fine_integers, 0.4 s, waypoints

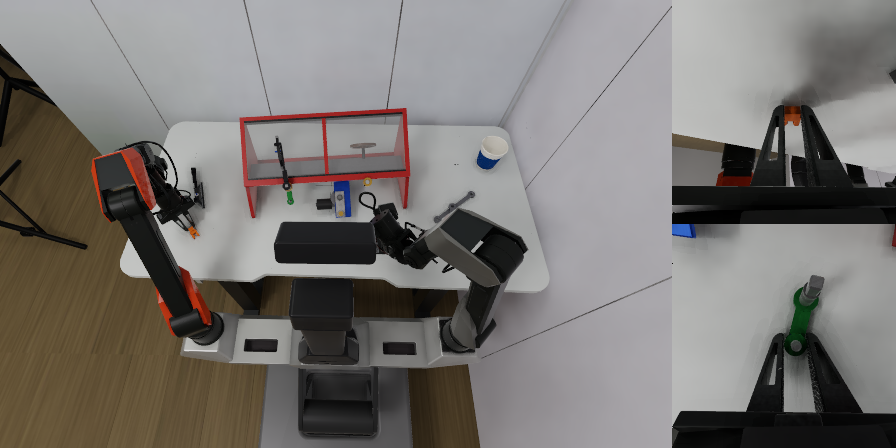R 247 -142 13, 59 16 -79, 26 -96 0, 18. L 271 418 16, -22 -21 -95, 67 -74 1, 13. Camera -194 -37 892, 48 3 -87, 4 -100 -2
24716,-14207,1322,-28691,-3851,-9764,1846,27123,41809,1611,27944,10721,-4305,1311

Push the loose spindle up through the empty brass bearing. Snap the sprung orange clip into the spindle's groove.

24670,-13979,2456,-28602,-4059,-9749,0,27105,41602,2698,27941,10720,-4280,0
